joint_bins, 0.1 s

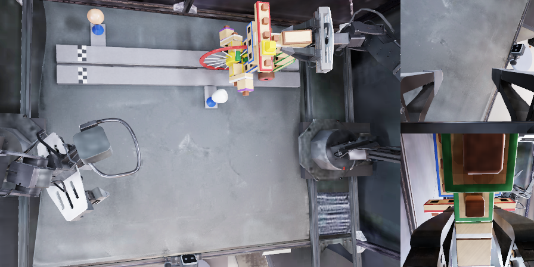R joints -77 -9 39 82 72 62, 261 -187 261, -3 96 -27, -100 -3 -1, 31. L joints -12 -48 44 0 58 -45, -54 237 248, -13 -57 -81, -82 -40 41, 62. Camera -4 197 870, 7 -27 -96, -2 -96 27

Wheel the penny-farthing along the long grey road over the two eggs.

137 130 125 132 120 129 0 128 128 128 128 128 128 249
